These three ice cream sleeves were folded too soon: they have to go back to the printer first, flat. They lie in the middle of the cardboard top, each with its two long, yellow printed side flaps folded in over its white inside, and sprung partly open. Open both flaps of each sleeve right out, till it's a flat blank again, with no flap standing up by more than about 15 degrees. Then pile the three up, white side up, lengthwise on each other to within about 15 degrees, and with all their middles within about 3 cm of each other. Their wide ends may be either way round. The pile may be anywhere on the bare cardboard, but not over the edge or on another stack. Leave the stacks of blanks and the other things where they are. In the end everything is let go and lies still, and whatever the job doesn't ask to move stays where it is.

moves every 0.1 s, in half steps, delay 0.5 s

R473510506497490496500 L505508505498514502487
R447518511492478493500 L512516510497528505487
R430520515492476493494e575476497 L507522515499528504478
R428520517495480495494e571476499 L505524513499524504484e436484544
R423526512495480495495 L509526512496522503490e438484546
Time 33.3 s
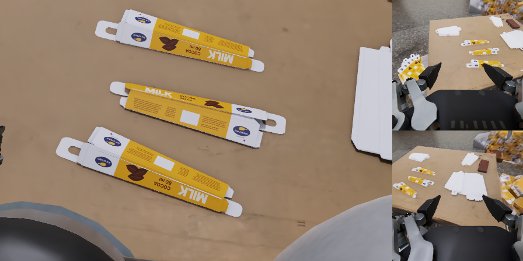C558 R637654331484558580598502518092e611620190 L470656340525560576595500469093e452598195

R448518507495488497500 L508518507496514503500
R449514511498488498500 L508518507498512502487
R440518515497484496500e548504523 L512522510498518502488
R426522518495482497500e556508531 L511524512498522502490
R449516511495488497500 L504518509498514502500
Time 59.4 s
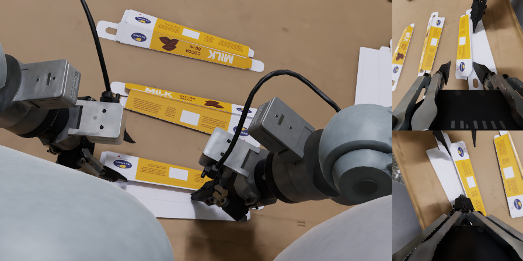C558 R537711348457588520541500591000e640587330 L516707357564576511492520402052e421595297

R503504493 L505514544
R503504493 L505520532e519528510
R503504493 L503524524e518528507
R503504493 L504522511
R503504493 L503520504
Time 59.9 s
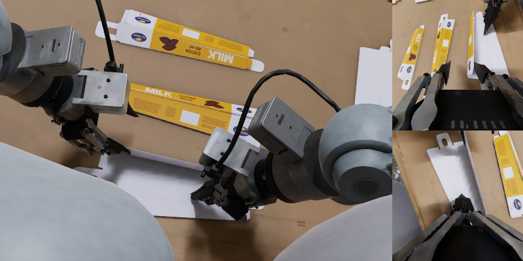C558 R537711348457588520541500591000e640587330 L516705367563576512493521402052e423596300

R503504493 L502510502
R503504493 L502506502
R503504493 L502494500
R503504493 L502482500
R503504493 L502482500
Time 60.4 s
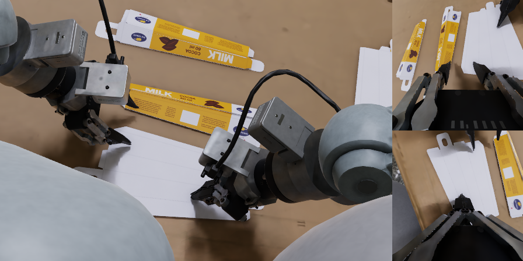C558 R537712348457588520541500591000e640587330 L517710371564576512493521403052e427600302

R503504493 L504478501
R503504493 L506478501
R503504493 L506476501
R503504493 L506478501
R503504493 L506482499
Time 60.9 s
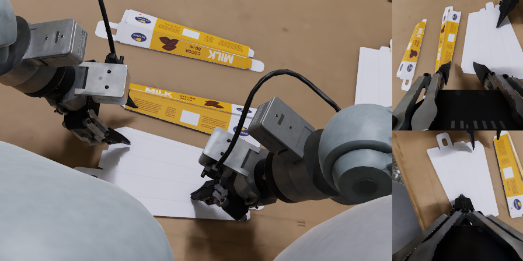C558 R537712348457588520541500591000e640587330 L516709371563577512493521402052e426600302

R503504493 L504482501
R503504493 L506482501
R503504493 L506482501
R503504493 L506488501
R503504493 L504492501
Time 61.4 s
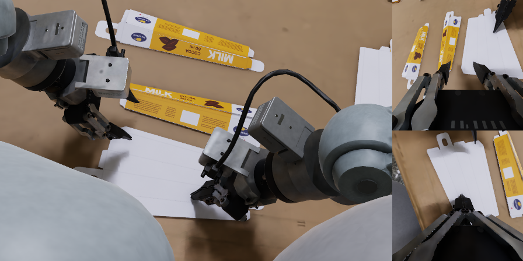C558 R537712348457588520541500591000e640587330 L516705371563577512493521402052e425598301

R503504493 L504494501
R503504493 L505494503
R503504493 L505494503
R503504493 L505494503
R503504493 L504496501
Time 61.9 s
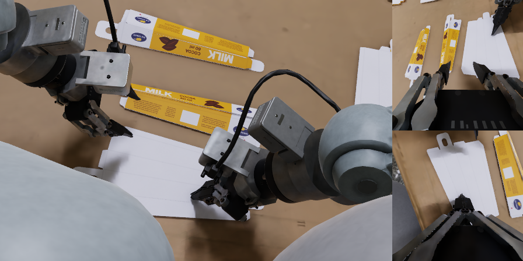C558 R537712348457588520541500591000e640587330 L516703370563576512493521402052e424597301

R503504493
R503504493
R503504493
R503504493
R503490495 L488484490496500499487
R503476495 L474468481490502500487
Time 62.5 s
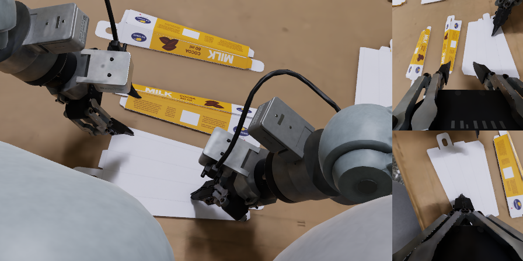C558 R537712348457588520541500591000e640587330 L517702371564576512493521402052e424596300

R503464504500494500518 L450468476488502501477
R502458518500492502518 L445472471490502500483
R505464522502492502515 L446484468492500500489
R510468539502492500523 L448486468492500500483
R513470552500490500519 L443488463490502500486
R518472566502492502514 L446492466490502500489
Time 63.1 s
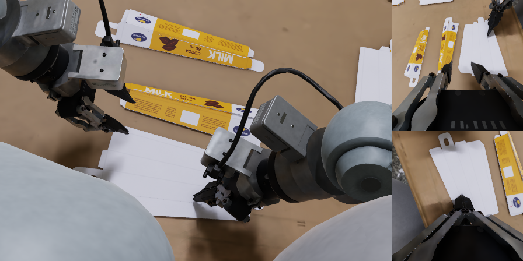C558 R537708347457589518539500592002e641585331 L512697367564576507492515401038e421593298

R521480569504494501523 L453500473490500500483
R521486573502492500520 L458508476490500500486e495502485
R518490568502494500514 L463510479490500502492e497506486
R516492566504494501523 L478506490
R515498554502492502519 L490502500
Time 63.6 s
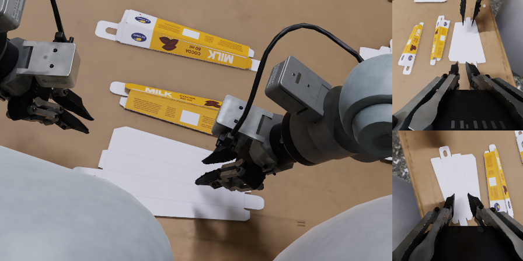C558 R539701356454588514531501595033e642577332 L499693359564576499491507401014e417588293

R515498552502494500514e496504501 L494504499
R512498547502496500505e498508500 L494504499
R506498529 L494504499
R505504523500498500510 L496504499
R502504518500496500509
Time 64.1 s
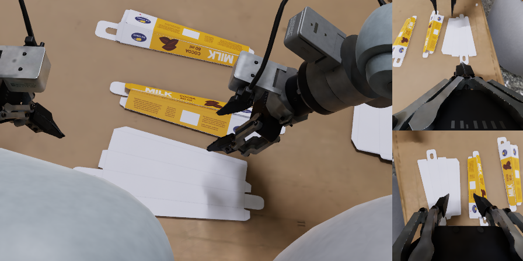C558 R543699369452587511524501597066e641573333 L494694355564576494490501400000e416588291

R504506518500496500507
R505506513
R502504512500498502500
R502504512
R504506511500496500500
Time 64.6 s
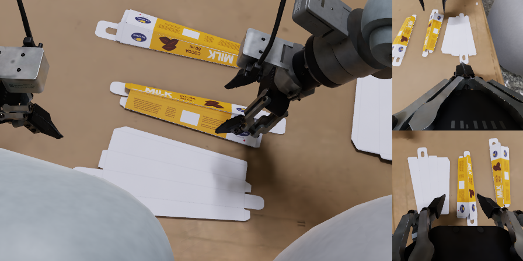C558 R545699377452587510521500598077e640574334 L493694355564576494490501400000e416588290

R502504510
R501502506
hold
hold
hold
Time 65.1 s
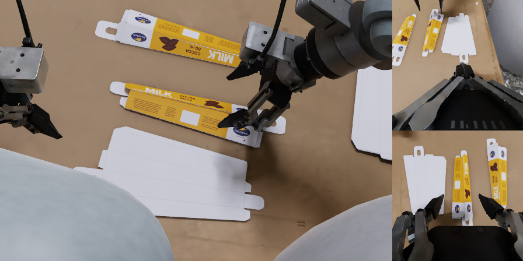C558 R546701380451587509518500598079e638574334 L493694355564577494491501400000e416588290

hold
R497520496
R495536497502500502500
R497534496
R502528500
R501524504
R502524502
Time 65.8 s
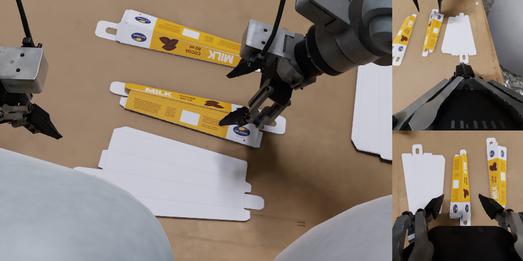C558 R545702381451587509518500598079e637575335 L493694355564577494491501400000e416588290

R502520502
R501512504e503520495
R501512504e503520493
R498510502
R501512504
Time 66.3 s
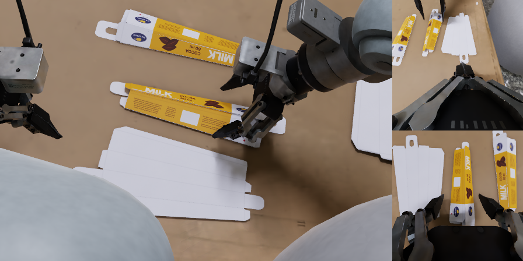C558 R545709380451586509518500598079e635580334 L493694355564577494491501400000e416588290

R498510502
R498508502
R500506502
R502506500
R504506497
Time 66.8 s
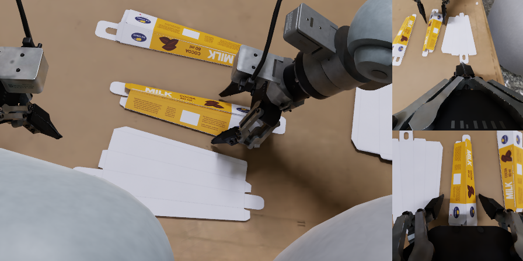C558 R545713380451587509518499598079e635584334 L493694355564577494491501400000e416588290

R504506497
R504506497
R504506497
R504506497
R504506497
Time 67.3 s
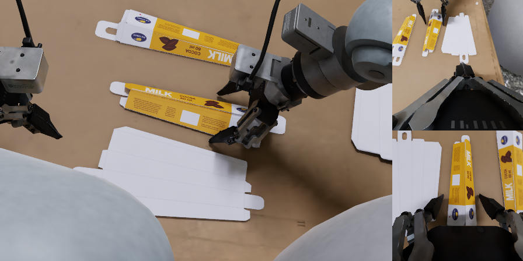C558 R545713381450586510518499598080e635584334 L493694355564577494491501400000e416588290

R505500497498500498484
R505496497496500499484
R508496500496500499476
R509498504498502498484
R505500503498502500490
R504502499500500500494
R504492501502500500494
R504482501502500498494
R500462502504500499504
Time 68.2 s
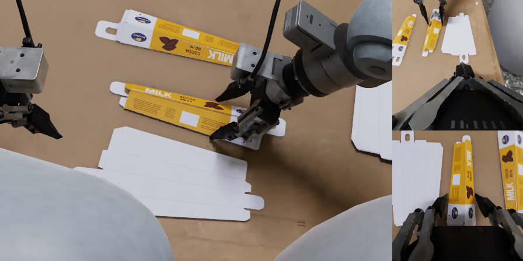C558 R545712380450586508518502598059e635584334 L493694355564577494491501400000e416588290

R497448505e529476492
R496464501e521488492
R494484501
R498496498
hold
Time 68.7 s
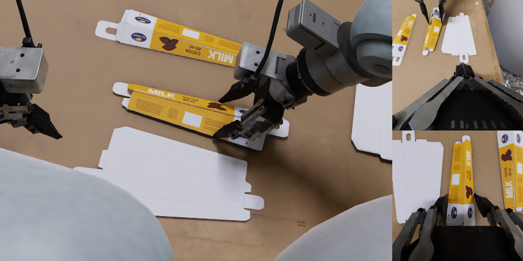C558 R546709380451587508518500598059e636582334 L493694355564577494491501400000e416588290

hold
R498496502
R498496502
hold
hold
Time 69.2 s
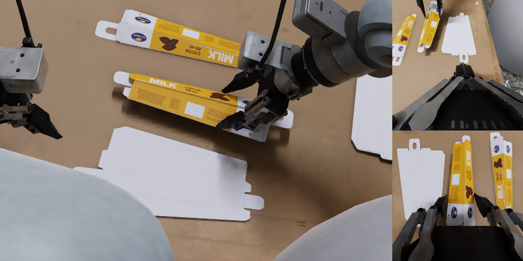C558 R546705380451586509518500598059e639580333 L493694355564577494491501400000e416588290

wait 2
R494496479500498500500
R489494455500496500500
R480496433500494500500
R478500423500494500500
R479502429498494500500
R481508428498494500500e516522487
R483516428500494500500e517532484
R479516427
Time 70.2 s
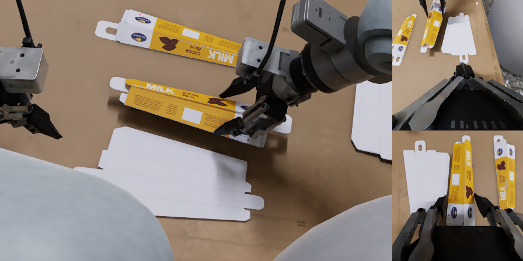C558 R544704374451586509516499599059e641580332 L493694355564577494491501400000e416588290

R480522443498496500500
R486534454
R491530469
R496516480
R495504497500498500514
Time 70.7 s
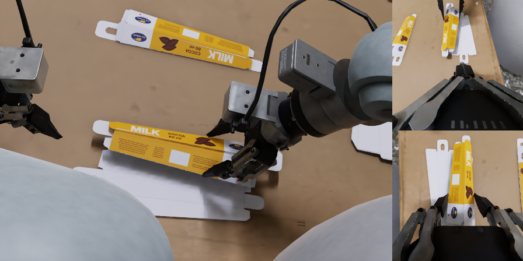C558 R539706356450587507512499599059e644583329 L493694355564577494491501400000e416588290

R496504499500498500508
R498492498498500500513
R500480498498500500508
R504468501508504507506
R508462500517506513500
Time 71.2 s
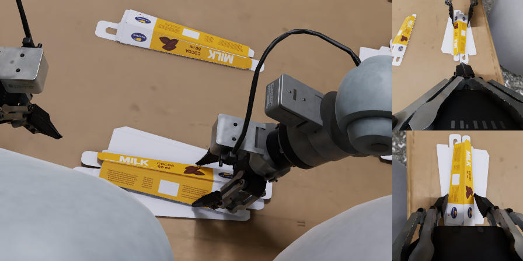C558 R538710352451587506510499599064e644586329 L493694355564577494491501400000e416588290

R535468493517508515482 L520502498
R550474485517506515482e581502436 L542506493
R563490487515508513467e576508433 L566512484
R556498486513508514476 L577516480
R541502489510506508485 L562512483
